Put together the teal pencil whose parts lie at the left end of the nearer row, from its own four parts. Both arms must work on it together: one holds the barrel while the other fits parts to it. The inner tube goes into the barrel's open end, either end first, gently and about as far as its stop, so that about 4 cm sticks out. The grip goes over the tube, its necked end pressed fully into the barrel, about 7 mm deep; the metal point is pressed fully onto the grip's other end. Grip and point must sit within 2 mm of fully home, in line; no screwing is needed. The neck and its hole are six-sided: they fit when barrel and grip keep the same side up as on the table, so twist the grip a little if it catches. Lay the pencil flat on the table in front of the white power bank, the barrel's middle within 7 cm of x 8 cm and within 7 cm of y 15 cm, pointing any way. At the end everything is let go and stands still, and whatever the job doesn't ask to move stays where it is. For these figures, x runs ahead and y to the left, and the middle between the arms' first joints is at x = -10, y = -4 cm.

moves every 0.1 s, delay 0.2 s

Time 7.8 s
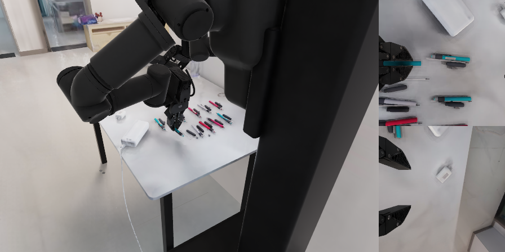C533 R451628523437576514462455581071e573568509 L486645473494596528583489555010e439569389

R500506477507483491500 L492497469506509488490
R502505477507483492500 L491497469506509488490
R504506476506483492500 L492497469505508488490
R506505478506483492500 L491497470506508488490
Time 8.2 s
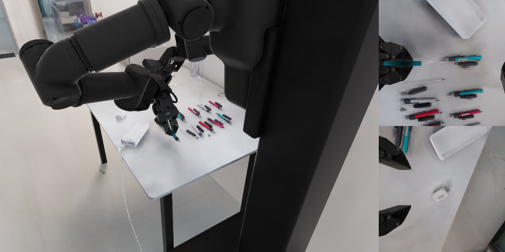C533 R451632513445583506439455565071e568561513 L485643461517592537585468541010e431550374

R507505479506483491500 L490498470506508488490
R508504481506483491500 L492501479502503494490
R509503481506483492500 L494503492
R512504482505483492500 L500500501
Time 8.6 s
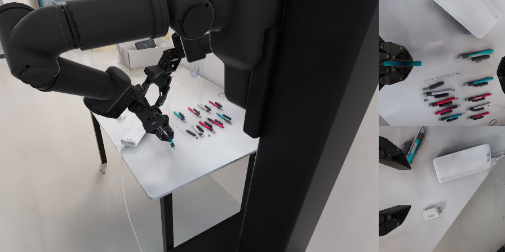C533 R454635504456590501420460545071e565555515 L483641450537584541583451526010e429534366

R513504480505482492500
R514504481505482493500
R516504480504482493500
R519504482504482492500 L499499502
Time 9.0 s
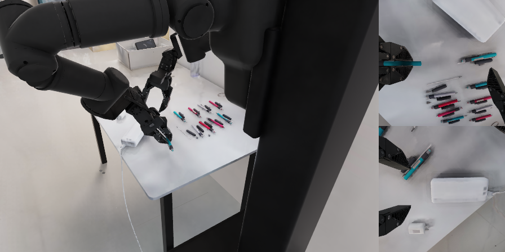C533 R460637497467594498408468521071e562549517 L482642449537584540583451527010e429533366

R519502483505481493500e498495501
R521502485505481494500e501497502
R524504484503482493500
R528505489503482492500
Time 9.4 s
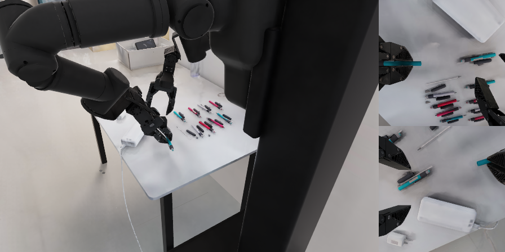C533 R468638490477597497403477494071e560545518 L483642449537583541582450527010e429533366

R529503492504482493500
R529503494504484493500
R525503495503486494500e507501503
R520502496502489496500e507505502
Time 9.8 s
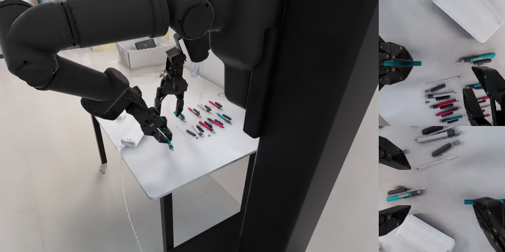C533 R479640486488599497406488469071e561542519 L482642449537583541582450527010e429533366

R511502495500495498500
R509501495500495498500
R511501496500494497500
R511501498501494497500
